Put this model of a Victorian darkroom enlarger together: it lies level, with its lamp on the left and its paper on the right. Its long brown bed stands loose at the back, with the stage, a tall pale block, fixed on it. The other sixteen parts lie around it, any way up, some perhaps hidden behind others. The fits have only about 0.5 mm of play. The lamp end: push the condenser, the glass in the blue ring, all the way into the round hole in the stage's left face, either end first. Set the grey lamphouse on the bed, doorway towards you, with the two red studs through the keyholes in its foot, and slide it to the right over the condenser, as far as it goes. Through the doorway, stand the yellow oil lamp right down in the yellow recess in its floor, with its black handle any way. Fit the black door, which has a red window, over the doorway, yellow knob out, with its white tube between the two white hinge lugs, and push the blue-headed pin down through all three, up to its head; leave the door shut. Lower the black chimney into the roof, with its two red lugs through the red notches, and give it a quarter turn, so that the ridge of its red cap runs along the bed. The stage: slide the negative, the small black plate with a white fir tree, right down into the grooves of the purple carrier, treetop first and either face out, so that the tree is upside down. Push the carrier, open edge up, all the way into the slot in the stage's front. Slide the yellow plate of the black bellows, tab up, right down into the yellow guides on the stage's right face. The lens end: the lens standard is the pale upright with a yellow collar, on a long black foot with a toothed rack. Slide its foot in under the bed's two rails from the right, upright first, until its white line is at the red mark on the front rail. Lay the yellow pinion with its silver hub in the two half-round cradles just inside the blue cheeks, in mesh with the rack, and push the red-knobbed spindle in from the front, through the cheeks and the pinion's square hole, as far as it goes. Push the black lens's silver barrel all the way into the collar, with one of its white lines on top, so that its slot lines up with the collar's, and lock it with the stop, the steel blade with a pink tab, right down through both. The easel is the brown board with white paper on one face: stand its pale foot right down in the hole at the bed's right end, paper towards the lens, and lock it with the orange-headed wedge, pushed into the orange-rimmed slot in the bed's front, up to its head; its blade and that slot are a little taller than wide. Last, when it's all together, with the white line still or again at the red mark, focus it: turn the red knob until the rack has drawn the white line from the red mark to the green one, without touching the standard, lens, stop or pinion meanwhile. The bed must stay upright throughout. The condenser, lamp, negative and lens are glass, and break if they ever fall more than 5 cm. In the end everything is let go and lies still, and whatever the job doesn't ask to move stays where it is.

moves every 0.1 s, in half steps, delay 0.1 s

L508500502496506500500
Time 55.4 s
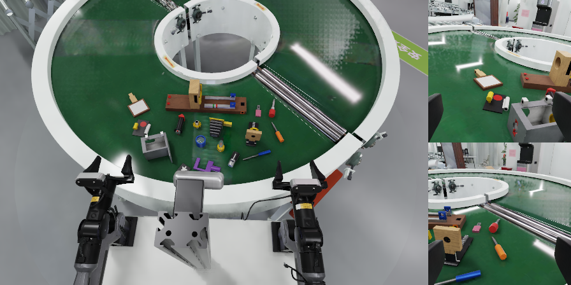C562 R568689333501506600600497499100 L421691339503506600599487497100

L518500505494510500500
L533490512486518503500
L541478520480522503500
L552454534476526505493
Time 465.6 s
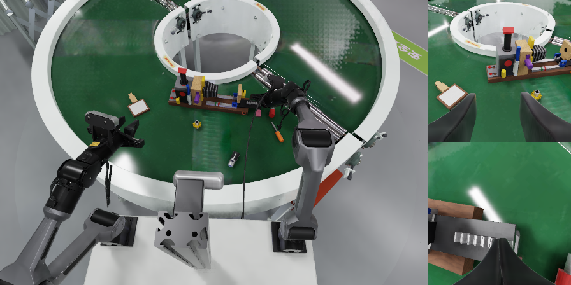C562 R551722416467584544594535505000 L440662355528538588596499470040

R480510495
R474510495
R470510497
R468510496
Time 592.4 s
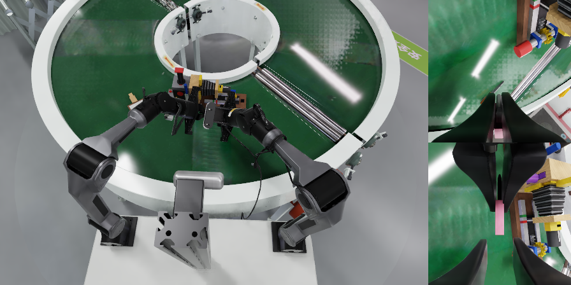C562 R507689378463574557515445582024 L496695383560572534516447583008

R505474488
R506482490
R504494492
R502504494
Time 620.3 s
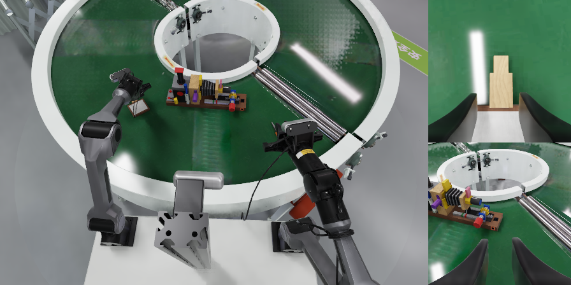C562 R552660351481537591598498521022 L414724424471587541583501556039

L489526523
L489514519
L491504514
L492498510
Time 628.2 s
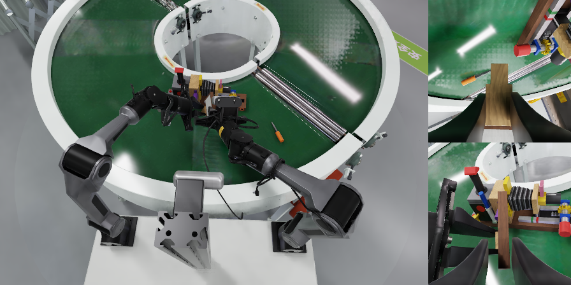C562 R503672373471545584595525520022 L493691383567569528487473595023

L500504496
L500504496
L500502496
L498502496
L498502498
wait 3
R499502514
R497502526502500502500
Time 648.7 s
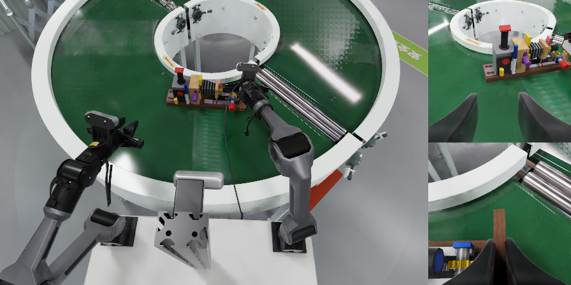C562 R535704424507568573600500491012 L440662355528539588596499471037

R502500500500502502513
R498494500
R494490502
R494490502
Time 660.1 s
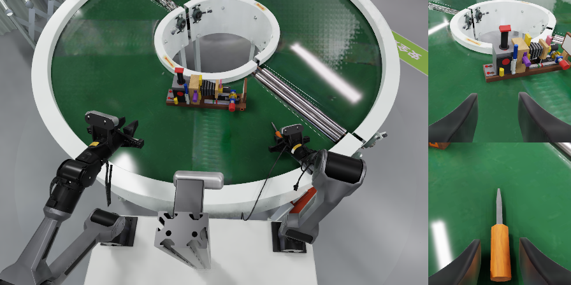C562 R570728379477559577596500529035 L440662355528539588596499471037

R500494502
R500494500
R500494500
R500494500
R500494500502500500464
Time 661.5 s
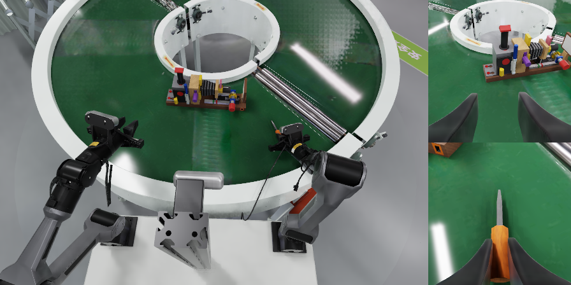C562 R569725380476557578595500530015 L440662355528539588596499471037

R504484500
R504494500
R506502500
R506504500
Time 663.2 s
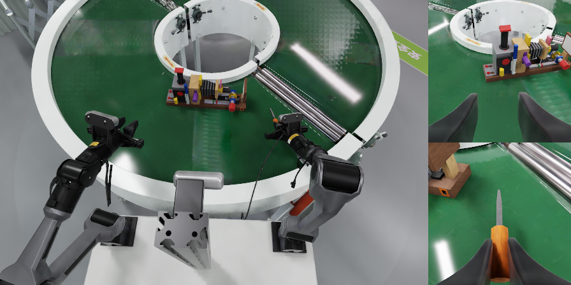C562 R564714388478550584597506521015 L440662355528539588596499471037

R447482531519528517490
R451496516514530509490
R454506502510530504490
R453520488504528494490
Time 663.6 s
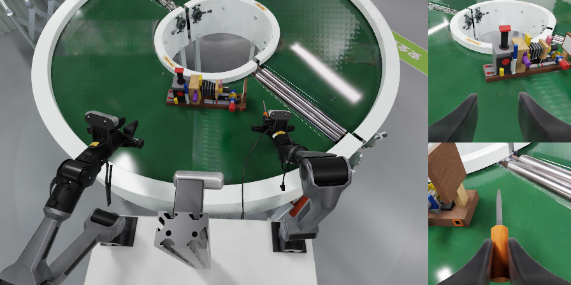C562 R554713392488543590599514506015 L440662355528539588596499471037

R453528480499528488490
R449534478495520482490
R447532482495514480490
R447524488497508480490
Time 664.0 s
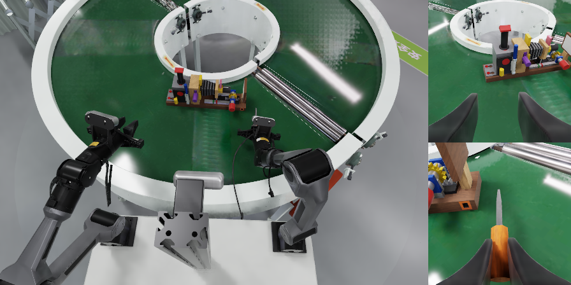C562 R544720388503547588599510491015 L440662355528539588596499471037

R468508496501504484490
R472502507501498488490
R475500515504496490490
R469502518504494490490
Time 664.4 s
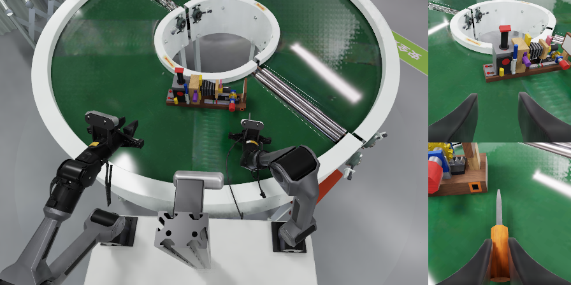C562 R538725387509550586599504487015 L440662355528539588596499471037

R471502515502494490490
R475500513504494492490
R482494511504494492490
R486494511504494494490
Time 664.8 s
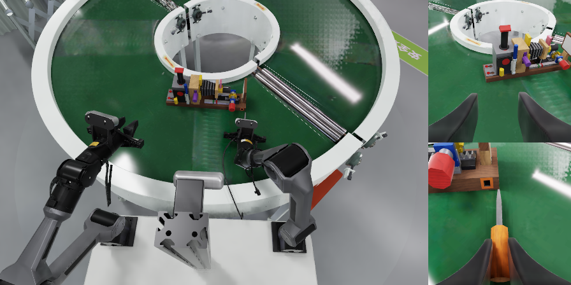C562 R534727389510551586599502488015 L440662355528539588596499471037

R489494515506492494490
R487496517506492494490
R487496519506492494490
R489492517506494496490
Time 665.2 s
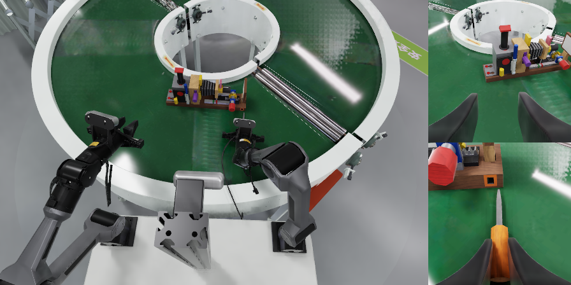C562 R533728390510551585599501488015 L440662355528539588596499471037

R493492512504494496490
R494490508504494496490
R496492506504494494490
R496492504504494494490
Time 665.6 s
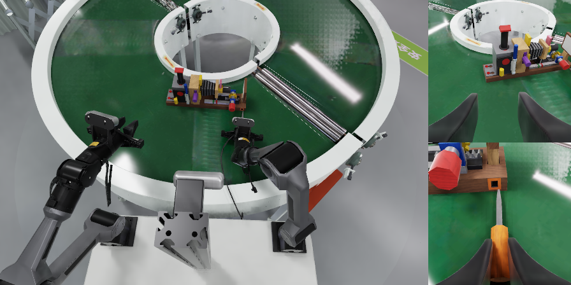C562 R532728391509551586599502488015 L440662355528539588596499471037

R496490504504494494490
R496492504504494496490
R498492504504496496490
R500494502
R502494502
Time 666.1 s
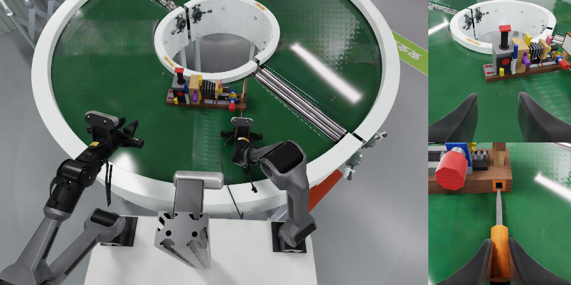C562 R532728392508550586600500491015 L440662355528539588596499471037

R504496500
hold
hold
hold
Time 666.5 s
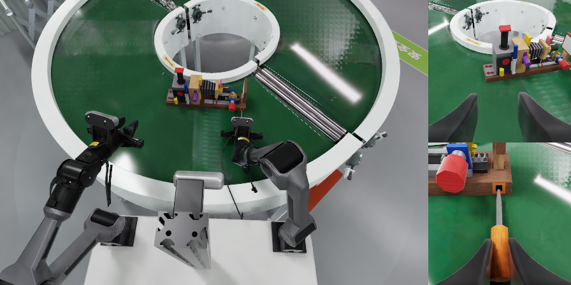C562 R532727392508549587600499491015 L440662355528539588596499471037

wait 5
R500498506
R500500510498500502490
R499498514
R497498518
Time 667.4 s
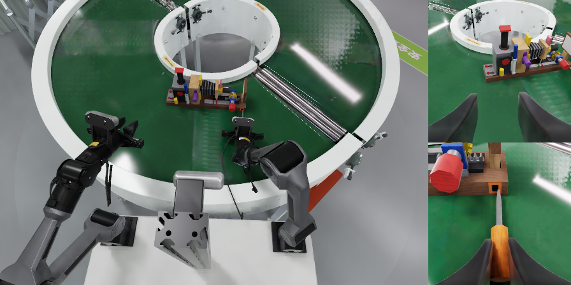C562 R533728392509549587599499490015 L440662355528539588596499471037

R493500518
R493502520
R493502518
R493502520
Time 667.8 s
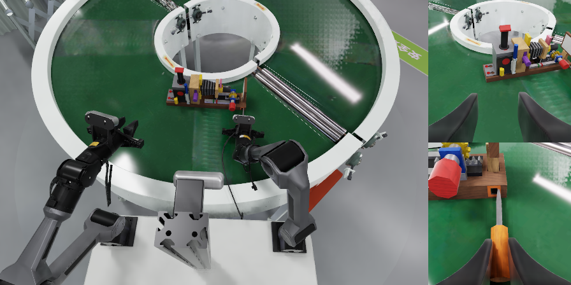C562 R533727394509549586599500489015 L440662355528539588596499471037

R493502522
R493502518
R493502514
R492502510
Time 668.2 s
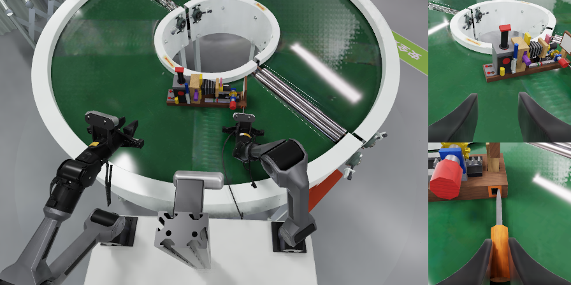C562 R533727396509549586599500489015 L440662355528539588596499471037

R490502508
R490502508
R490502508
R492500506
R496500502
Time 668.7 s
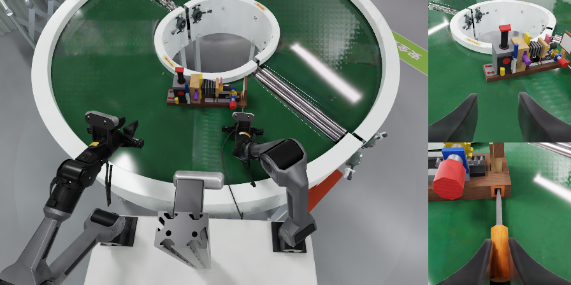C562 R533727397508550586600500490015 L440662355528539588596499471037

hold
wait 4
R506502496498496500490
R510504494498490498490
R510504494498492500490
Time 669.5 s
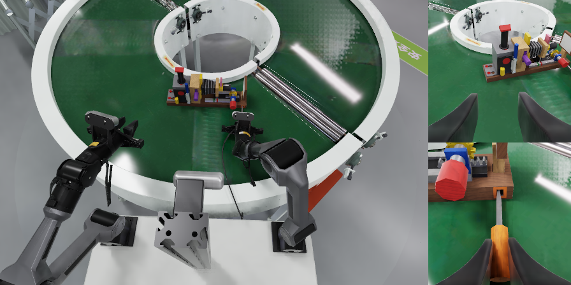C562 R533728398507550586600499493015 L440662355528539588596499471037

R506502494
R504502494
R504502494
R504502494
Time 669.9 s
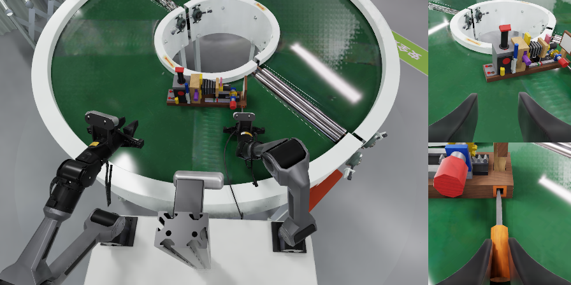C562 R533728398505550587600498496015 L440662355528539588596499471037

R504502494
R504502496
hold
hold
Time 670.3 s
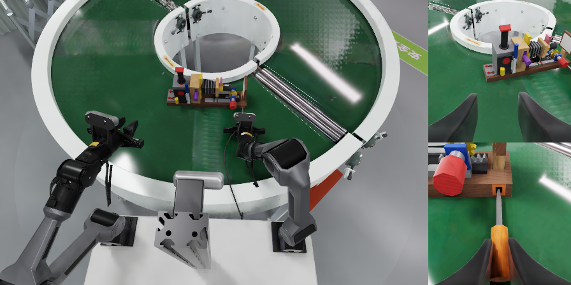C562 R534728397504550586600499496015 L440662355528539588596499471037

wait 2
R500500504
R500500506502500500490
R500500510
R501500512
R499500514
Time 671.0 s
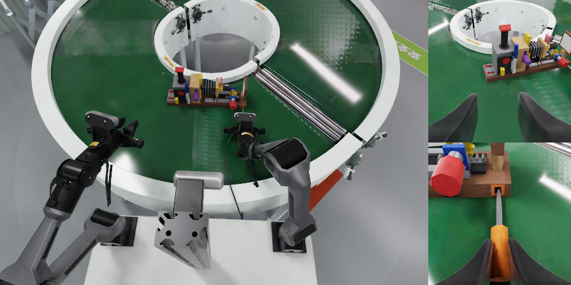C562 R534728397504550586600499495015 L440662355528539588596499471037

R497500516
R497500514
R498500510
R498500508
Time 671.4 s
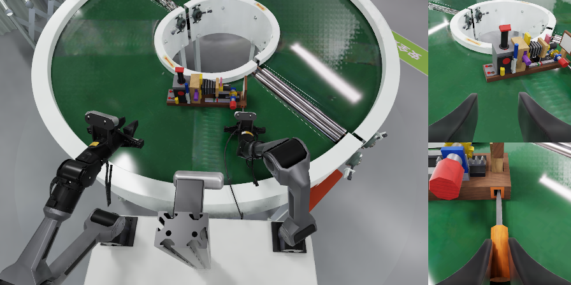C562 R534728398504550586600500495015 L440662355528539588596499471037

R498500508
R498500506
R498500504
hold
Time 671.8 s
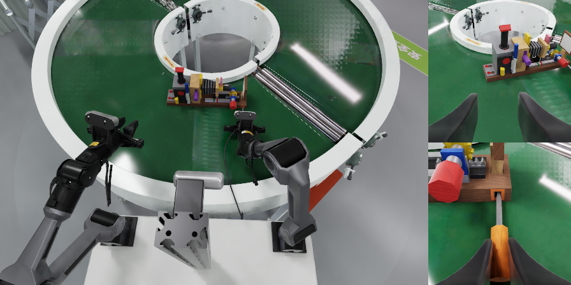C562 R534728399504550587600500495015 L440662355528539588596499471037

hold
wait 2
R500500504500500500509
R500500506
R500500510
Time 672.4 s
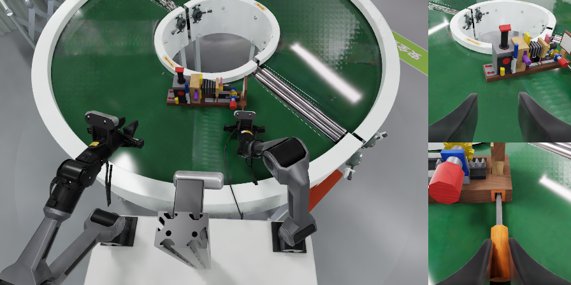C562 R534728399504550587600500495015 L440662355528539588596499471037

R501498512
R501498512
R500496510
R500496510
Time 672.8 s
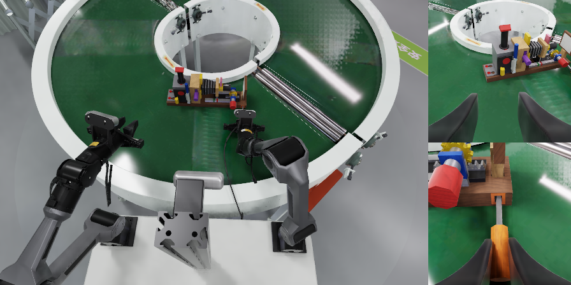C562 R534728401505550587600500495016 L440662355528539588596499471037

R500496510
R500496508
R500496504
hold
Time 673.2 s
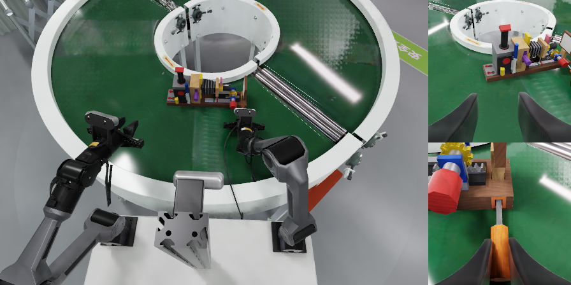C562 R534728403504550587600500495016 L440662355528539588596499471037

hold
hold
hold
R502496502496500500500
R502496504494500500500
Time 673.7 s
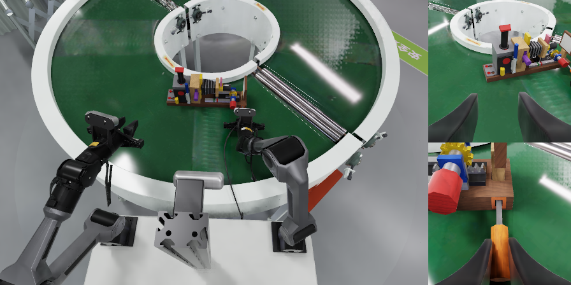C562 R534728403504550587600500495016 L440662355528539588596499471037

R500496508
R500498508
R500498510
R501498512
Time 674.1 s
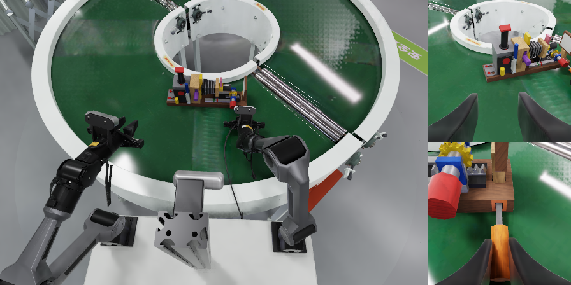C562 R534728404504552585600499496016 L440662355528539588596499471037

R501498512
R501498512
R500498508
R500498506
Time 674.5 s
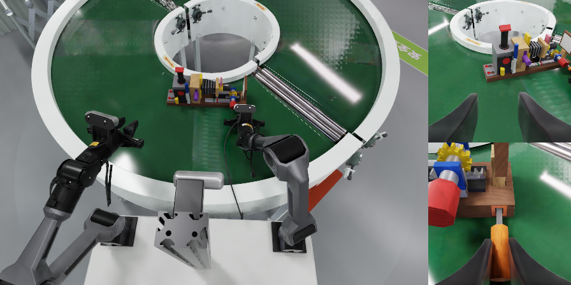C562 R534728406504552585600500496016 L440662355528539588596499471037

hold
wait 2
R500498506498502500500
R500498508
R503498512
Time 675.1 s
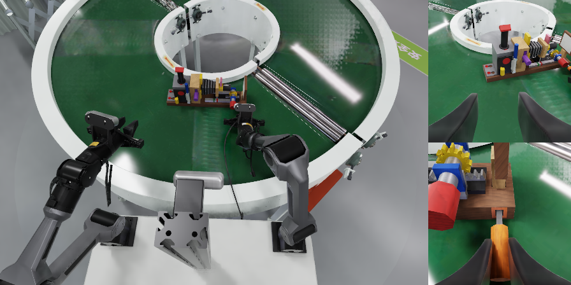C562 R534728406504553585600500495016 L440662355528539588596499471037

R503498512
R503498514
R501498516
R501498516
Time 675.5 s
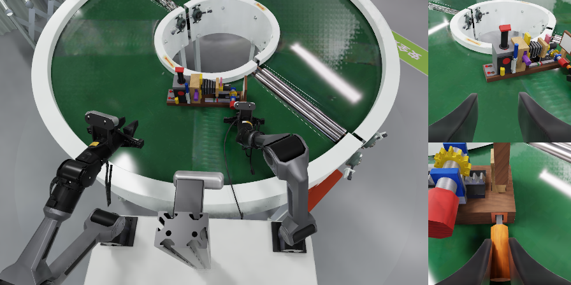C562 R534728408505553584600500495016 L440662355528539588596499471037

R503498514
R501498512
R501500512
R500498510
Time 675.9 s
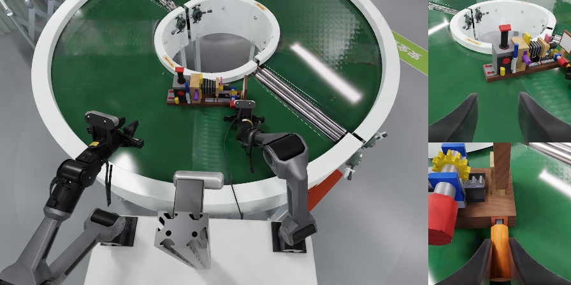C562 R534728410505553584600500495016 L440662355528539588596499471037

R500500506
R500498504
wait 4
R502500500496498500500
R502500496492496500500
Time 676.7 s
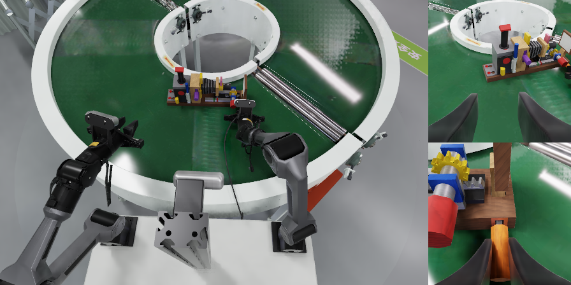C562 R534728411505553584600499495016 L440662355528539588596499471037

R502500494494498500500
R502502494
R500502496
R500502498
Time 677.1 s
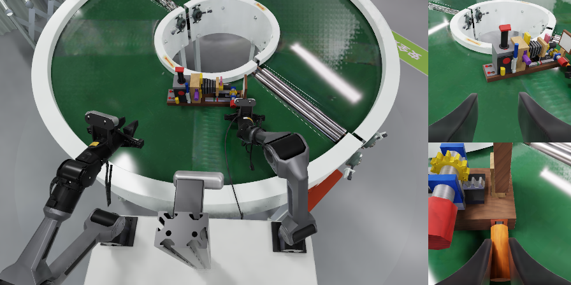C562 R534727411504555583600499496016 L440662355528539588596499471037

R500500500
R500500502
hold
hold
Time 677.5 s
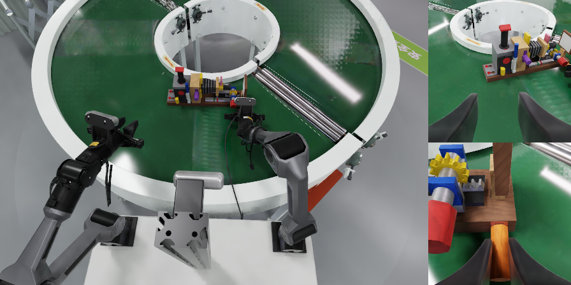C562 R534727412504555583600499496016 L440662355528539588596499471037

R500502496
R500502496
R500502496
R500502496
R500502496
R500502496
R500502496
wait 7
R500502500
R500502502
R500500504
R500500506
R500500506
R500500504
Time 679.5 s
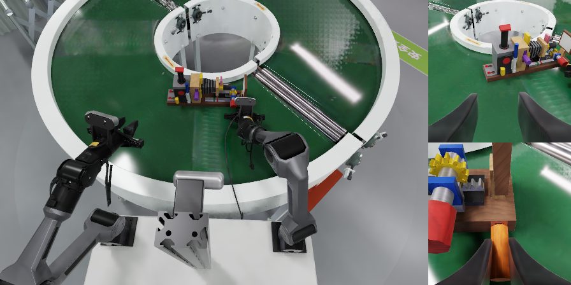C562 R534727412504556583600500496016 L440662355528539588596499471037

R500500506
R500500506
R500500504
R500500504
R500500504
